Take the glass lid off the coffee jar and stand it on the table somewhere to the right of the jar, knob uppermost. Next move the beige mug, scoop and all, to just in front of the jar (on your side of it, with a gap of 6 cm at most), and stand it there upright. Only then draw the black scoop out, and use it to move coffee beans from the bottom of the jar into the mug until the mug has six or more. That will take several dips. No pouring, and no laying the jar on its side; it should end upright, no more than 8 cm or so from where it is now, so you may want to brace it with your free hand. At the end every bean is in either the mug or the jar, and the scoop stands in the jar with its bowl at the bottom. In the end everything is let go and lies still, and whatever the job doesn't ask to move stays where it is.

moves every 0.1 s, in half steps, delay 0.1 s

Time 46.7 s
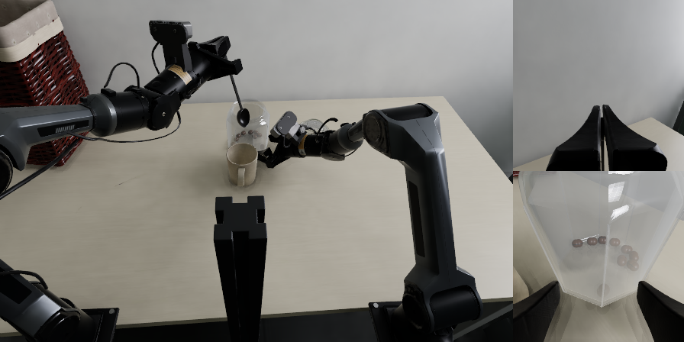C549 R509658413427548550556500583079 L488571402549490587584480450003

L513530618493490501499
L515558605490492504499
L516588574488494508499
L516606553485496511499
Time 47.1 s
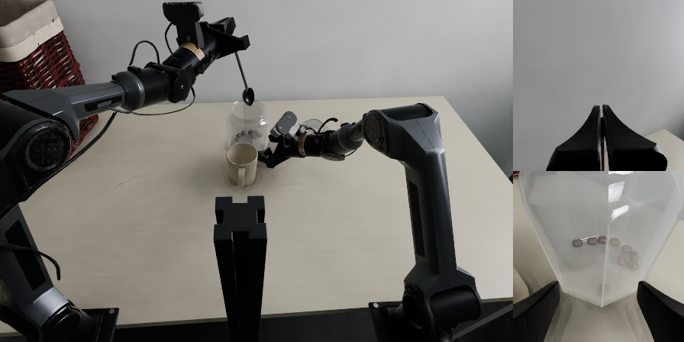C549 R509658413427548550556500583079 L490574420545491589586479454003

L524618541481500517499
L531616537481502523499
L524576527486502518499
L513542515491500511499
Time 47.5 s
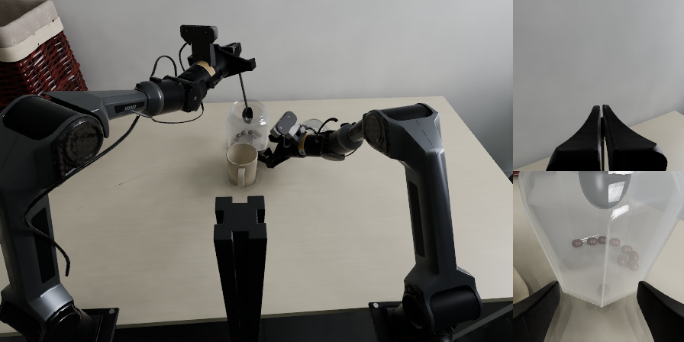C549 R509658413427548550556500583079 L493591427545503589588482457003

L508516506496500504499
L507508502
L507510502
L506510503
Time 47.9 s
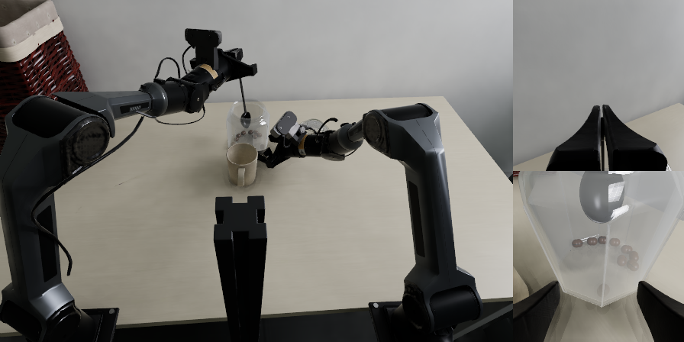C549 R509658413427548550556500583079 L494594427545506589589484457003

L504510502
L503508500
L501504501
hold
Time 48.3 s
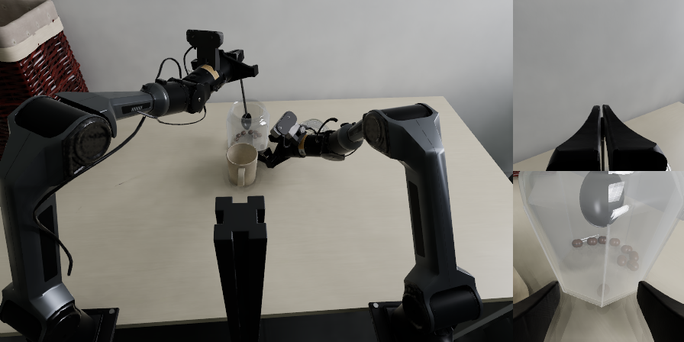C549 R509658413427548550556500583079 L494595428545507589589484457003

hold
hold
hold
L505518506502492509499
L509536510506482516499
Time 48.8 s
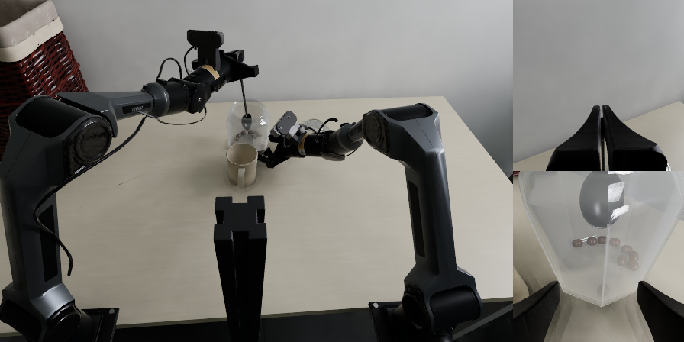C549 R509658413427548550556500583079 L494595428544507589589484457003

L515550511508480517499
L514552509508480515499
L505540506507486507499
L501528504507492505499
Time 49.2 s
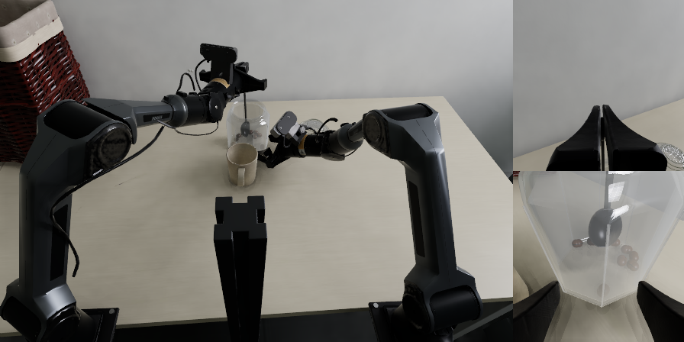C549 R509658413427548550556500583079 L497605429535510593593494465003

L497522503506496500499
L496524501
L500520503501484499499
L503514503500470497499
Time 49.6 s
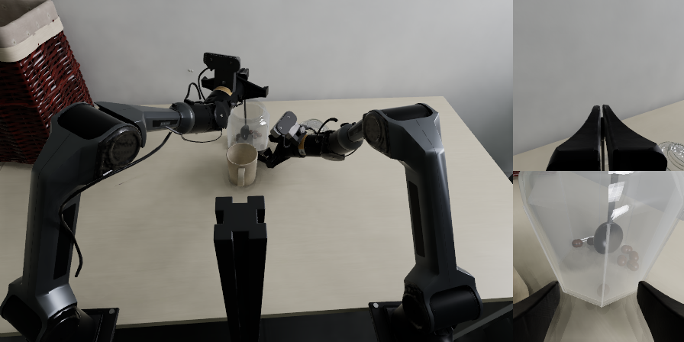C549 R509658413427548550556500583079 L497608430532508594595495468003

L503510503497458494499
L497512503495452486499
L487516506494466478499
L478518509493480471499
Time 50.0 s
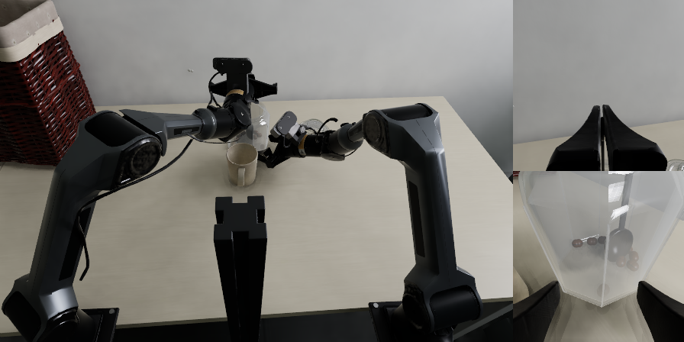C549 R509658413427548550556500583079 L498609431512507599599490488003

L487518509494506476499
L498516510497526479499
L514516506496544484499
L528514501495554491499
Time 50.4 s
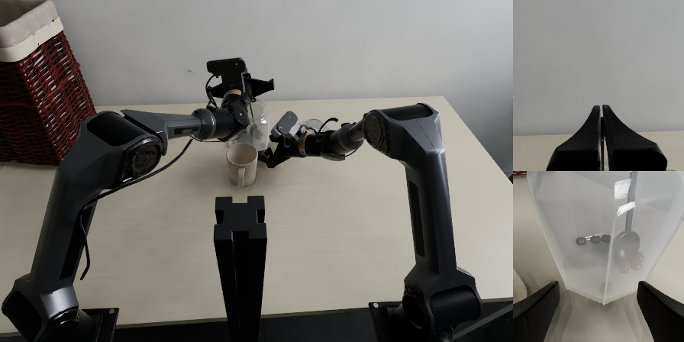C549 R509658414428548550557500582079 L496609433515506599597479486003

L534512493494556497499
L536510489496554501499
L531510483496552504499
L531512477494552503499
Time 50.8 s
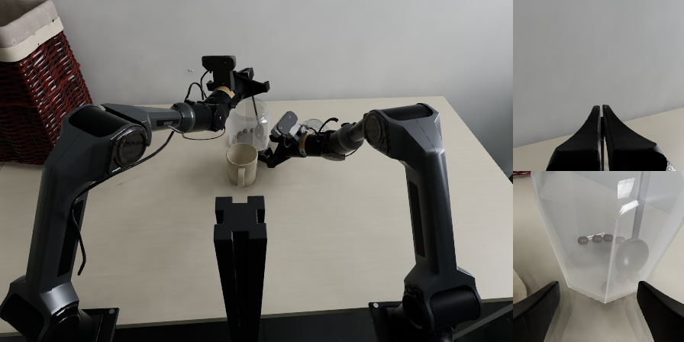C549 R509658414428548550557500582079 L501610433543505590588477459003

L524512464494550503499
L518512457496550504499
L501514453494538500499
L489516453493528498499
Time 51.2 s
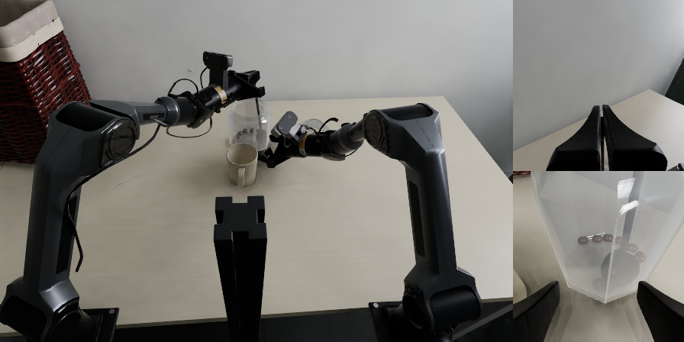C549 R509658414428548550557500582079 L504610429566506575574478437003

L479518474486514491499
L473520492482508486499
L468522510477502483499
L467522517473502479499
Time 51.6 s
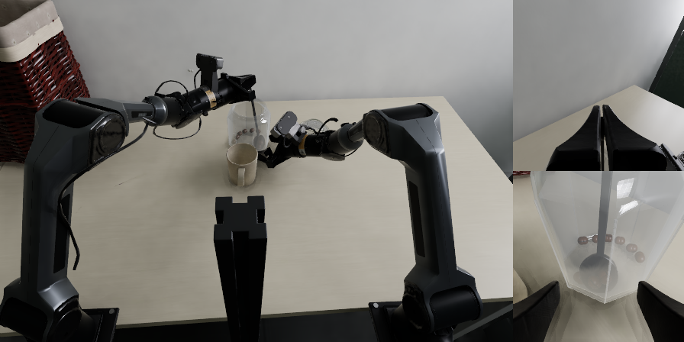C549 R509658414428548550557500582079 L501610426572506569568472432003

L463514525471500475499
L465506527471500475499
L460494531470502470499
L459480535470502467499
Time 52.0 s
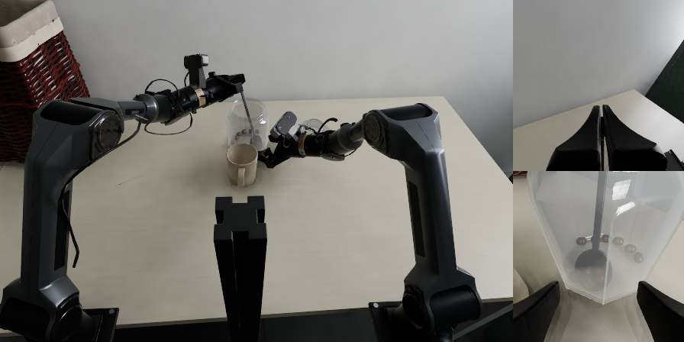C549 R509658413428548550557500583079 L494613431571507570565456438003

L450478537471498465499
L443482538471496465499
L431490528473482465499
L421494518478470466499
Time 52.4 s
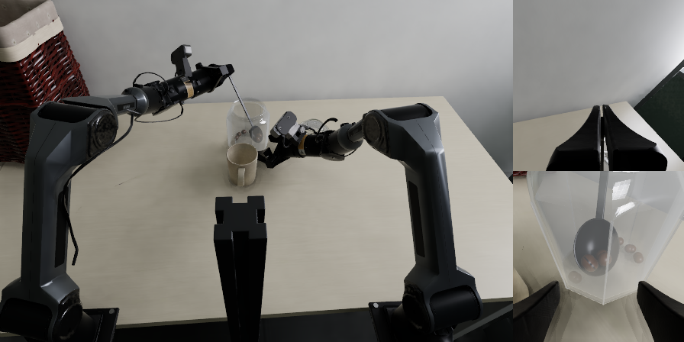C549 R509658413428548550557500583079 L486610437570506571557436449003

L413498506479456468499
L406492501482448471499
L432490500488462481499
L462490500496478490499
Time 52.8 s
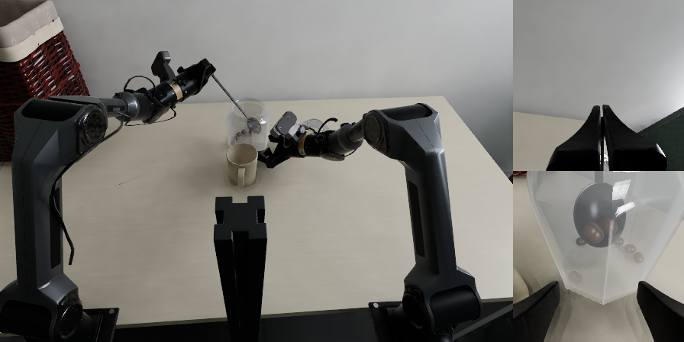C549 R509658413428548550556500583079 L473611439553505585554421471003

L486490499500492497499
L494492497
L499492496
L499492496
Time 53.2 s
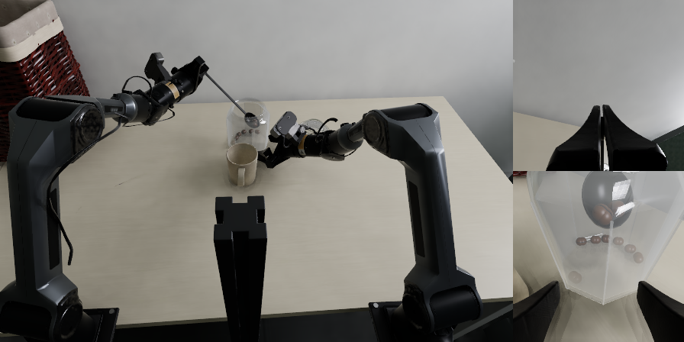C549 R509658413428548550556500583079 L470610439547504588553419475003

L499494496
hold
hold
hold
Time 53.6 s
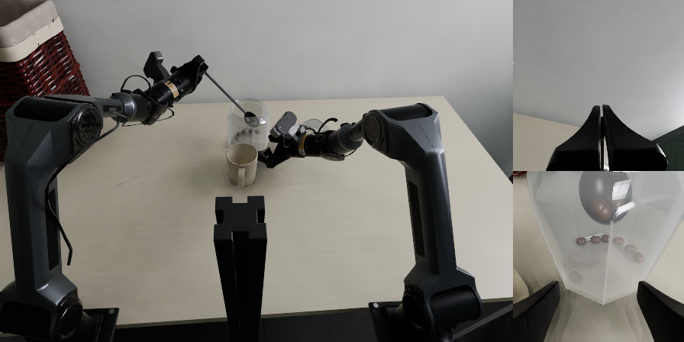C549 R509658413428548550557500583079 L470609439547504588553419475003

hold
L477486483500482492499
L453474467501464483499
L440462458501458472499
L437452455503462465499
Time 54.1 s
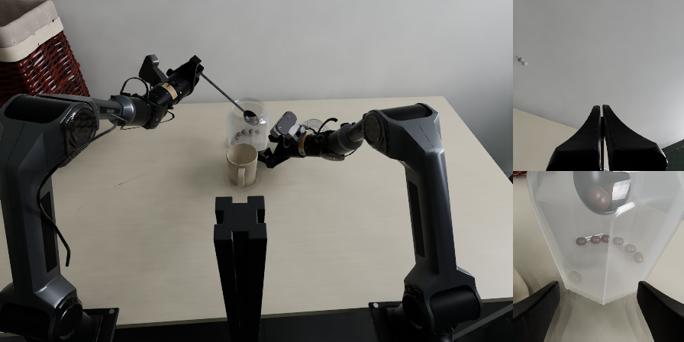C549 R509658413428548550556500583079 L466608435537504593552416482003

L446462441503476465499
L458474427504488469499
L473494411502498479499
L485506400502504487499
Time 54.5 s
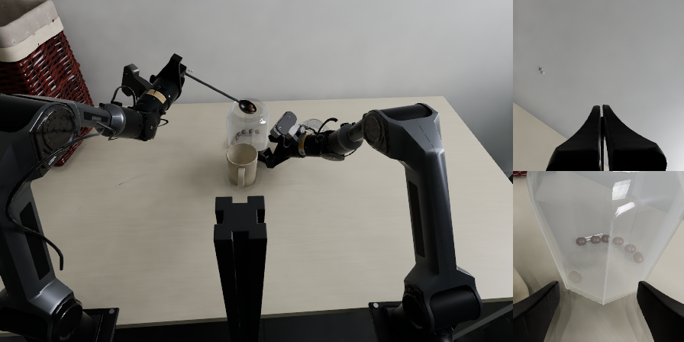C549 R509658413428548550556500583079 L457603424524499597539409489003

L499518398501506501499
L510524399502508514499
L529528422504510531499
L540530442506512543499
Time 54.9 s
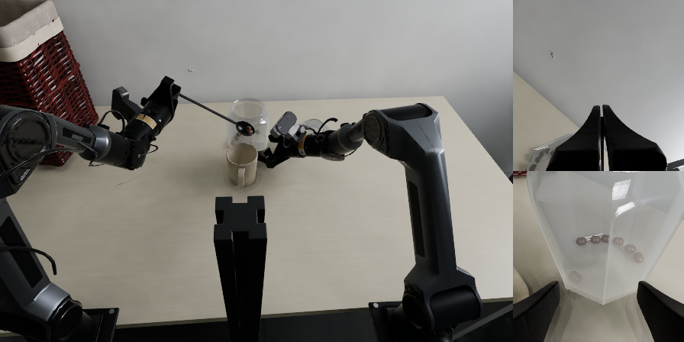C549 R509658413428548550556500583079 L457607407527501596541409490003

L558520472513516556499
L570510488517518563499
L584492491525520569499
L592482492529522571499
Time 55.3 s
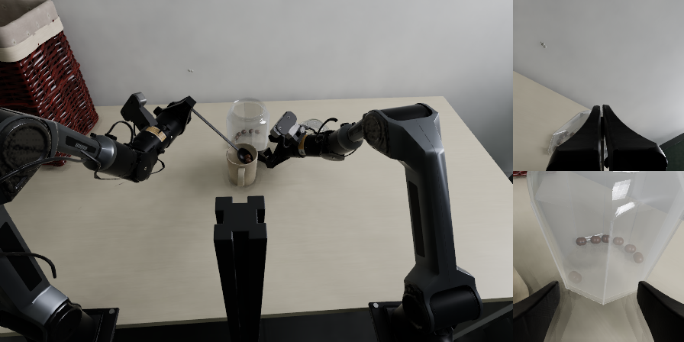C549 R509658413428548550556500583079 L467610401535504593565427479003

L597474482535524571499
L599468472538526568499
L600470461541528566499
L601472454542528564499
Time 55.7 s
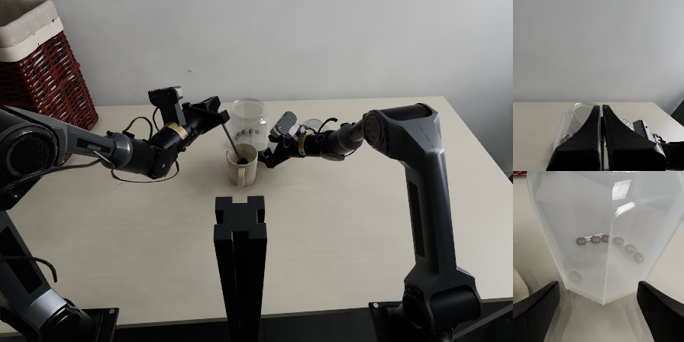C549 R509658413428548550557500583079 L483607397547504588583463457003

L603486447544528566499
L602496443544528566499
L598512438545528564499
L594522436544528563499
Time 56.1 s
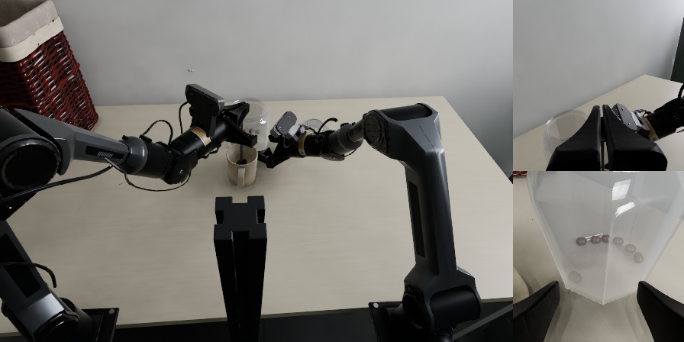C549 R509658413428548550557500583079 L500605387561504579579507439003

L558510463528518540499
L523496490511506517499
L483468520491494487499
L457442539479486468499
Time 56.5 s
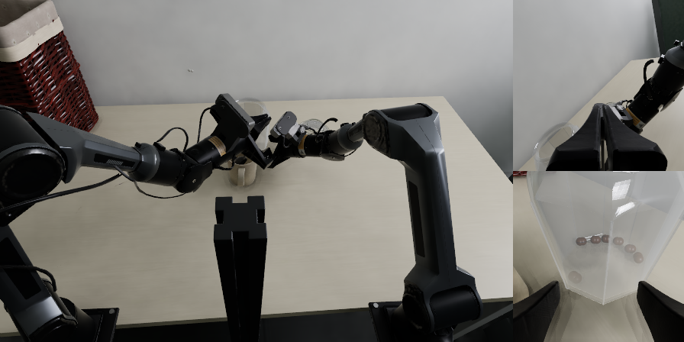C549 R509658413428548550557500583079 L509606381568507573568533434003

L434420555471478451499
L421412561466474442499
L415408558470476443499
L415404555474478445499
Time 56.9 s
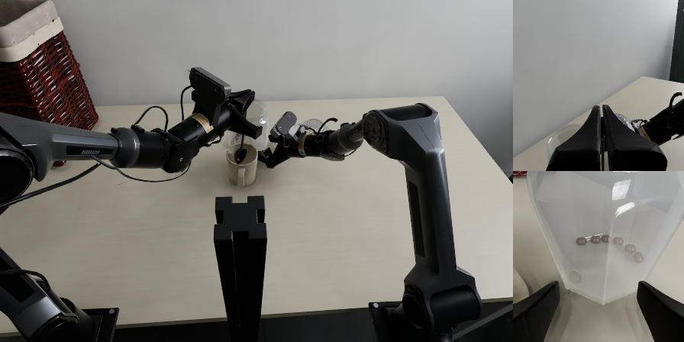C549 R509658413428548550556500583079 L499594388560503580580505440003

L433398561487482455499
L450396567496486463499
L475416585502488479499
L491438603505488487499
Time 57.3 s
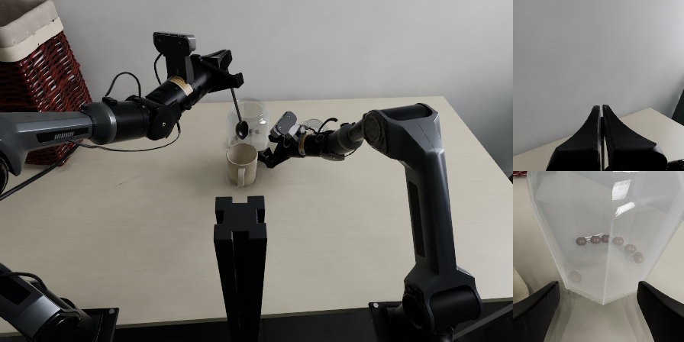C549 R509658413428548550556500583079 L488576398550495586584481450003

L504478618502490496499
L511508625499490499499
L511540607496492501499
L509560587494492503499
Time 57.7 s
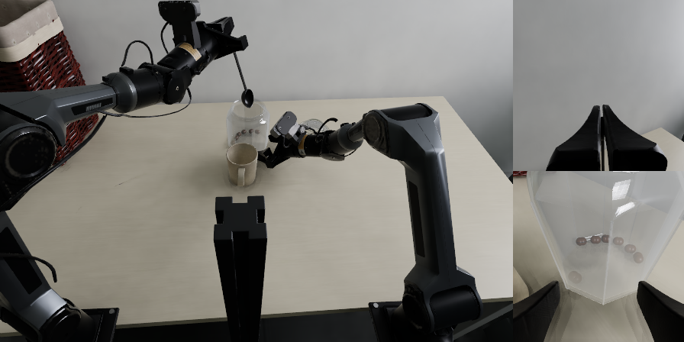C549 R509658413428548550556500583079 L490571416546491589586479454003

L510582559491496508499
L512596543488498511499
L520600536485500516499
L525600537483502520499
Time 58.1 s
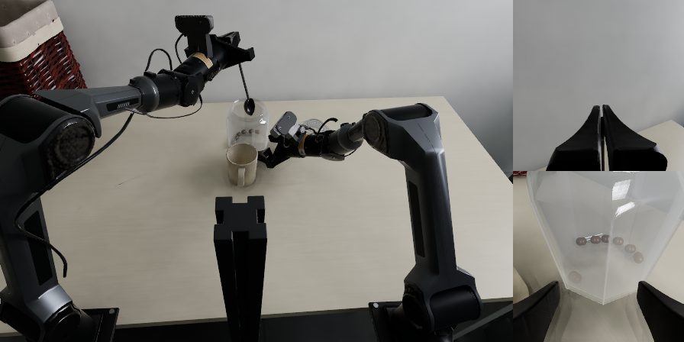C549 R509658413428548550557500583079 L492585425544498590588480456003

L517566528488502516499
L508534515494500508499
L504510507
L503500506
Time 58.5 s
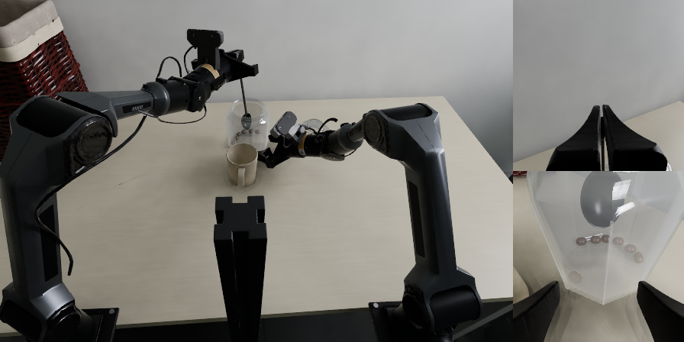C549 R509658413428548550557500583079 L494595428544508589589484457003

L503500506
L503502506
L501502504
L500504503
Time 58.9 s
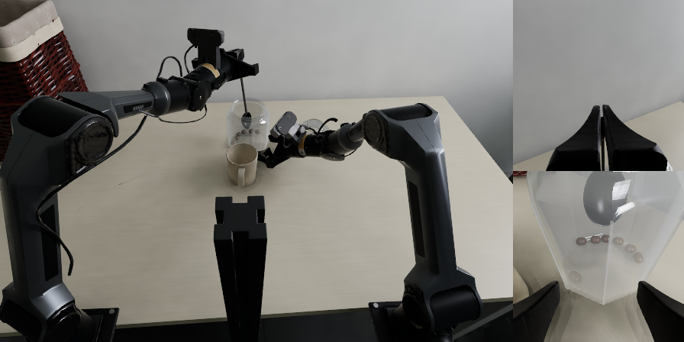C549 R509658413428548550557500583079 L494595429544508589589484457003

hold
hold
hold
hold
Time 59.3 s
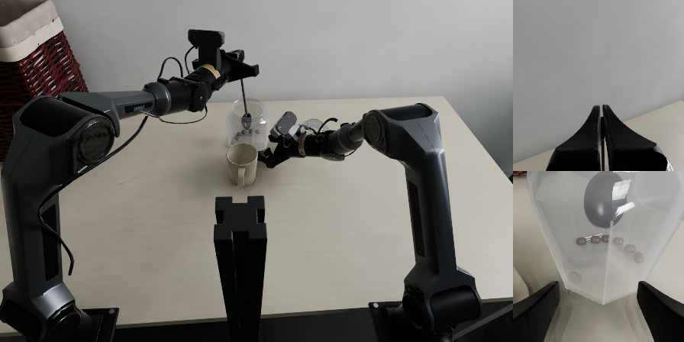C549 R509658413428548550557500583079 L494596429544508589589484457003

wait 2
L486520505494496484499
L474542510487490468499
L466566510481486458499
L458582511478484455499
L457580512479486459499
